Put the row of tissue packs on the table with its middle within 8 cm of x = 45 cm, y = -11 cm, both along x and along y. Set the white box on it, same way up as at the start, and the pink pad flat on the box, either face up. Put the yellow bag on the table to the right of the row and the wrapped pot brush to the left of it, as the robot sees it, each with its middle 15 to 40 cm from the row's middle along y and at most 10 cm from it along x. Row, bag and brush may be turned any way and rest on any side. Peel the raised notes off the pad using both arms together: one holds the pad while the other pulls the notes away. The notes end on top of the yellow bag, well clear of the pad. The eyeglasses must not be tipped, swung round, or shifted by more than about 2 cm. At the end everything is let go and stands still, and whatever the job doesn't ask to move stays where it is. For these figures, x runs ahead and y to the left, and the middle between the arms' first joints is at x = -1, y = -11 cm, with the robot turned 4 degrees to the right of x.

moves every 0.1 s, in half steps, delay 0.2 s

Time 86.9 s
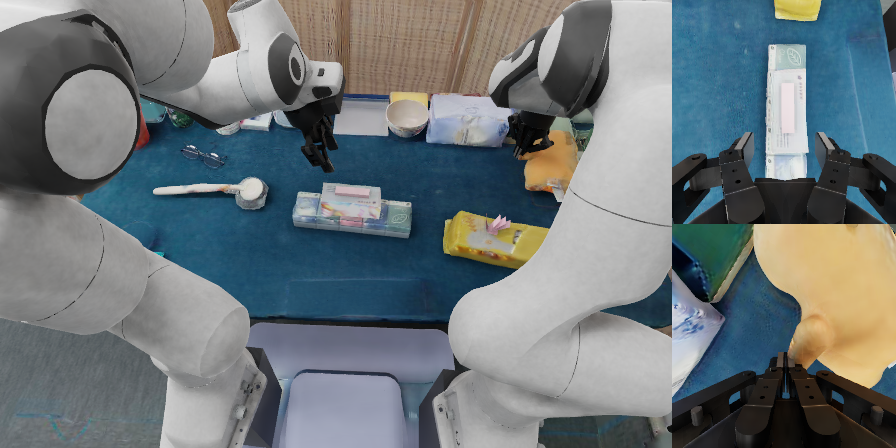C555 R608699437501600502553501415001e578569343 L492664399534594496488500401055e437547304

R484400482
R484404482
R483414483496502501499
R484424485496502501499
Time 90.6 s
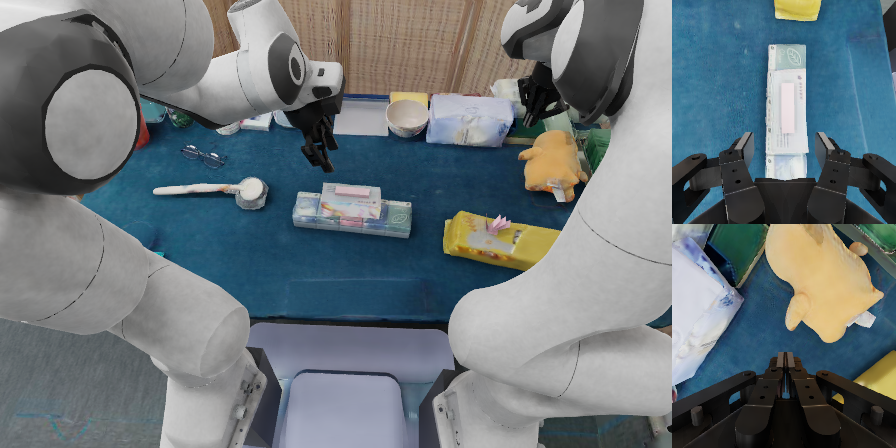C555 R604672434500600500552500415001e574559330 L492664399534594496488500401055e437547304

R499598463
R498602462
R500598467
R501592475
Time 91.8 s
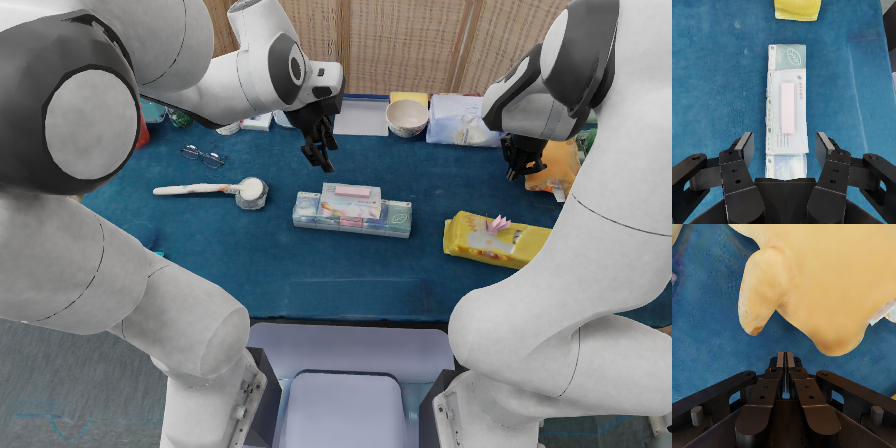C555 R603707423500600498552498414001e577567340 L492664399534594496488500401055e437547304

R526506484506496500499
R527504482506496500499
R525504477506496500499
R524502476506494500499
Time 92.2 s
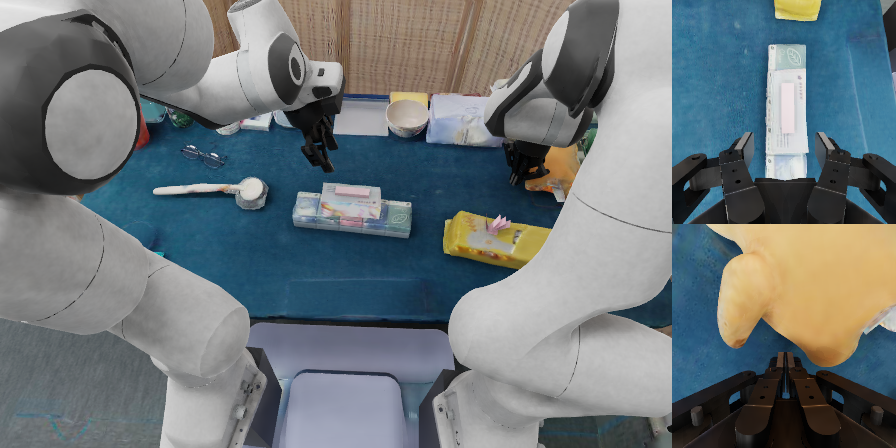C555 R605709421500600498551498414001e578568341 L492664399534594496488500401055e437547304

R521496479506494500499
R517492480506494500499
R506478489506494500499
R496468496506494500499
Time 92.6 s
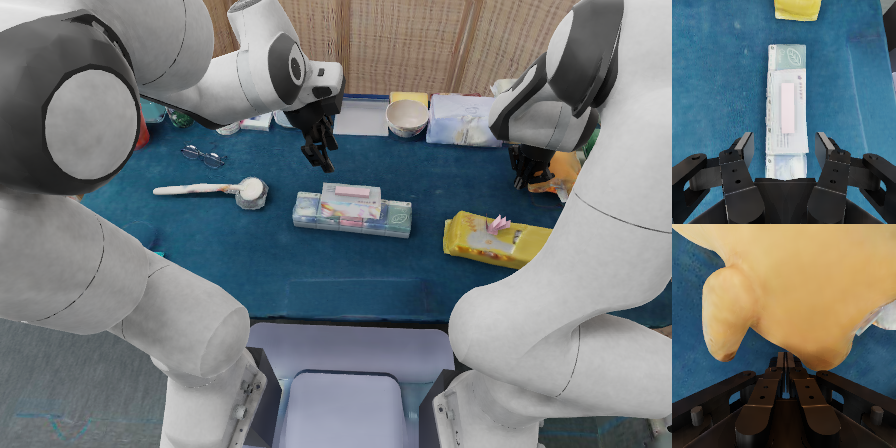C555 R608710419500600497551498414001e579568340 L492664399534594496488500401055e437547304

R489444497506496500499
R483424493504496502499
R478406487501496501540
R478394485501496501540
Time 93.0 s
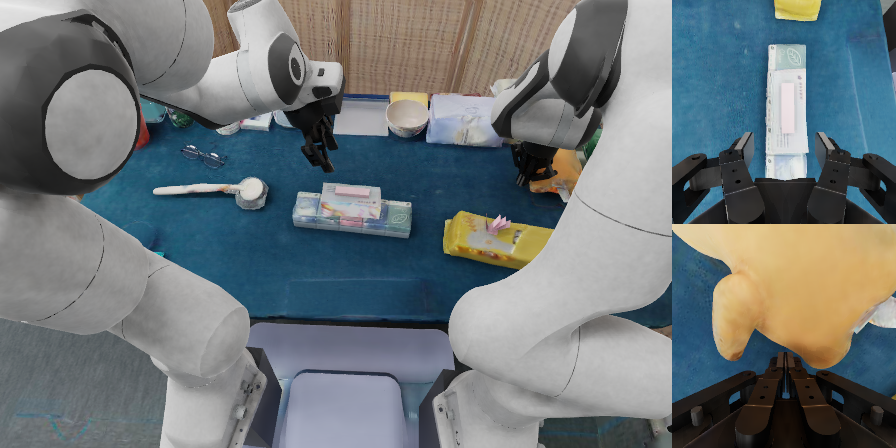C555 R608706420501600499551499414001e578566338 L492664399534594496488500401055e437547304

R480392480501496501540
R483392478503498500540
R486396475503498500540
R487400477503498500540
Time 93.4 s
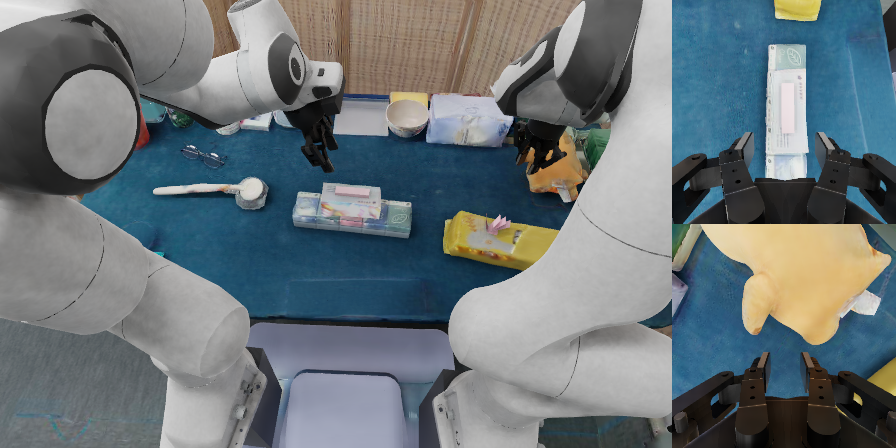C555 R606692420500600499552499414035e575560331 L492664399534594496488500401055e437547304

R487410477500498500531
R488418478500498500518
R490446482500498500505
R494472487
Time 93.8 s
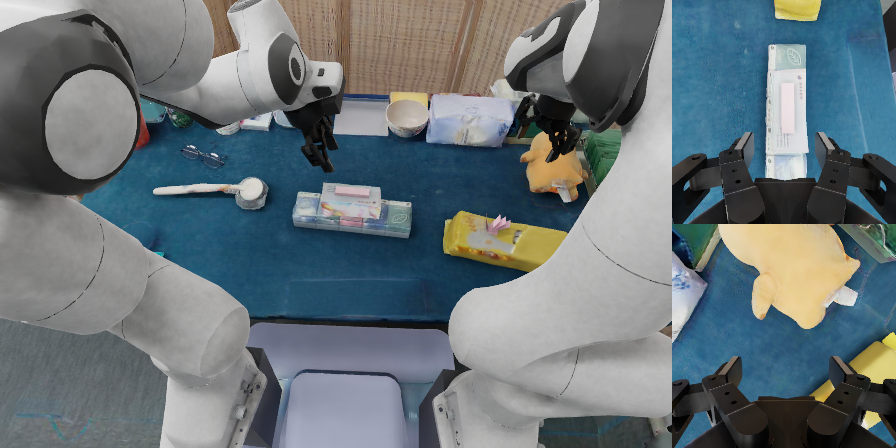C555 R605679419500600500552500415080e573556323 L492664399534594496488500401055e437547304

R496490490
R496502490
R496504490
R496504490
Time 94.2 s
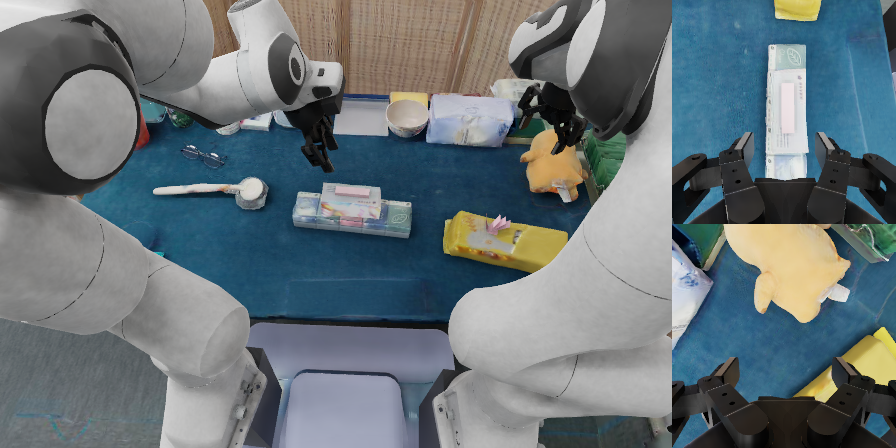C555 R604672418500600500552500415085e572553318 L492664399534594496488500401055e437547304

R498502491
R496502493
R497500494
R497500494
R497500494
R497500494
R499498496
R499498496
R499498496
R499498496
R499498496
R499498496
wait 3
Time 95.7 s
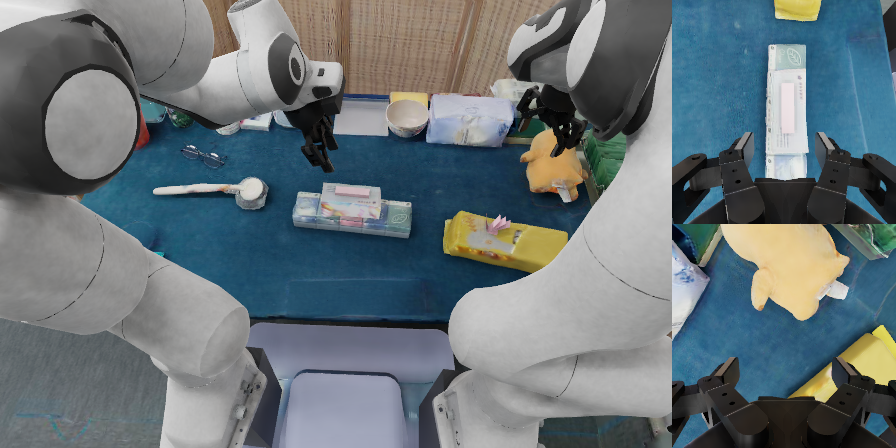C555 R604673417500600499552499415085e571553318 L492664399534594496488500401055e437547304

hold
hold
hold
hold
hold
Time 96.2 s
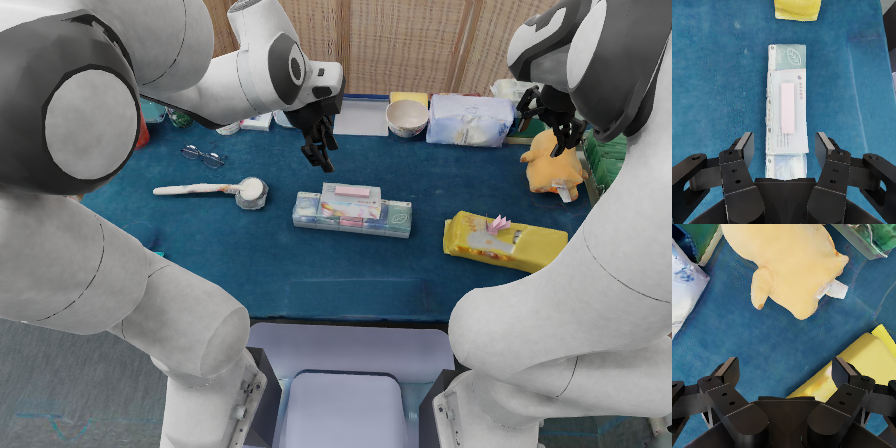C555 R604672417500600499553499415085e571553318 L492664399534594496488500401055e437547304

hold
hold
hold
hold
